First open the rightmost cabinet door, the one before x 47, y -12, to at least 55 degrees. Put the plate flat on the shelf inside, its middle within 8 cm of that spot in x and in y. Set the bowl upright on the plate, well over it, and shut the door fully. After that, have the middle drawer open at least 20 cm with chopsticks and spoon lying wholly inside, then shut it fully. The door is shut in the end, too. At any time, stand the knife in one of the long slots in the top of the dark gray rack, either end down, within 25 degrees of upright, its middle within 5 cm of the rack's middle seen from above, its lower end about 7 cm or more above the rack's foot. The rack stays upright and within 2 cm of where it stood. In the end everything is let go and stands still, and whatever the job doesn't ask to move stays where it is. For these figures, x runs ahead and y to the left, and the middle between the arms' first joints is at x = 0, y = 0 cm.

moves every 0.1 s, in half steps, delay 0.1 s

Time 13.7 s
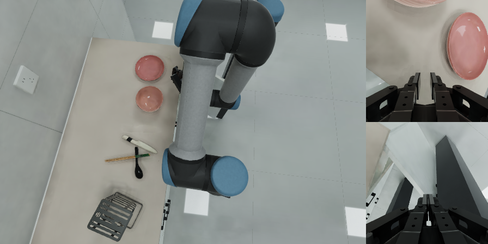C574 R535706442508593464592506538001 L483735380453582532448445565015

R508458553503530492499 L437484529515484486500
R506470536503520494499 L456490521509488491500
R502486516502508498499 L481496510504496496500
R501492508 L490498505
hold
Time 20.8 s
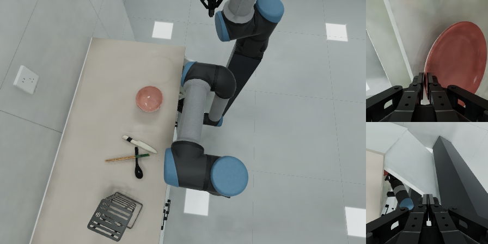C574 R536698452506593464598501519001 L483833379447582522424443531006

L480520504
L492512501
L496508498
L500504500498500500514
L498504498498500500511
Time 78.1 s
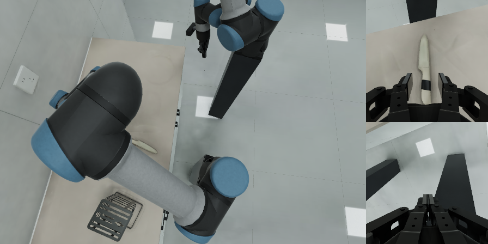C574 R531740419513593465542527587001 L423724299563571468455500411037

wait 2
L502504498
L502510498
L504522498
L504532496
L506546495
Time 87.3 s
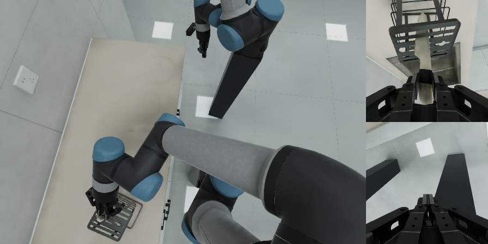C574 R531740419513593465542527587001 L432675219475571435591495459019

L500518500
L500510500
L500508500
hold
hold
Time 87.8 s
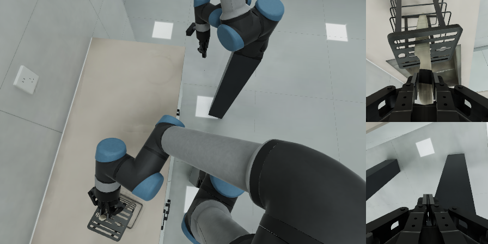C574 R531740419513593465542527587001 L432678219475571435591495459019

hold
hold
L500498502500502500524
L500498502500502500524
L501494506500500500524
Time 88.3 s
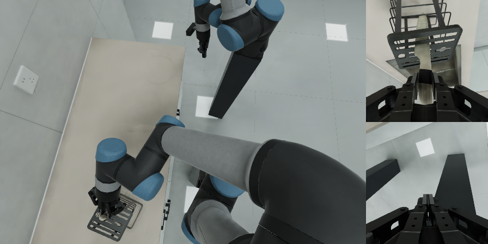C574 R531740419513593465542527587001 L432678219474571435591495459023

L503490508500500500515
L506478519
L509470527
L512456539
L515446547
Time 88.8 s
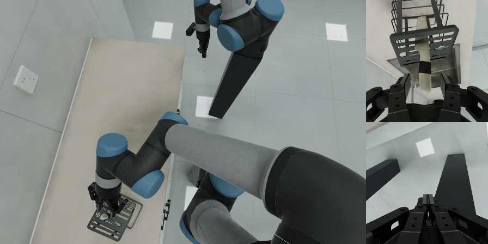C574 R531740419513593465542527587001 L434674222474571435591495459043

L516436551
L515436549
L512450537
L507464527
L503482514
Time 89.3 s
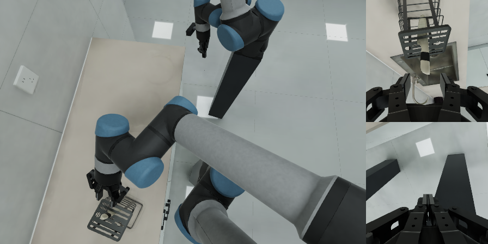C574 R531740419513593465542527587001 L437662231474571435591495459043

L501490508
L500498504
hold
hold
hold
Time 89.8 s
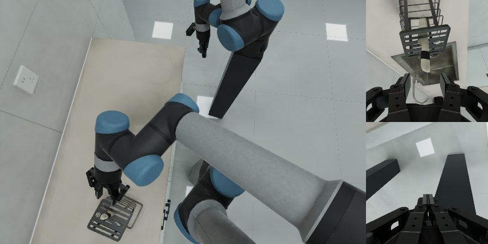C574 R531740419513593465542527587001 L437661232474571435591495459043

hold
hold
hold
hold
hold
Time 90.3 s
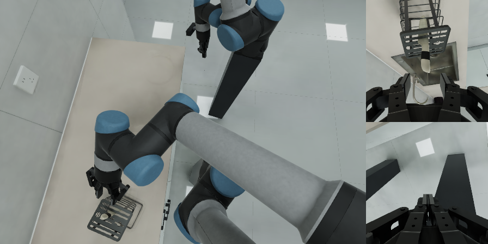C574 R531740419513593465542527587001 L437661233474571435591495459043

hold
hold
hold
hold
hold
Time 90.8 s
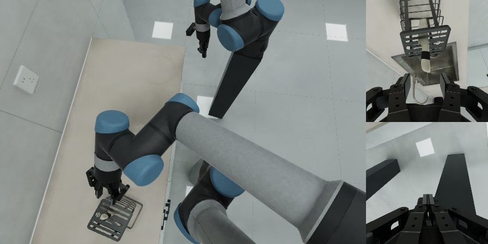C574 R531740419513593465542527587001 L437661233474571435591495459043

done
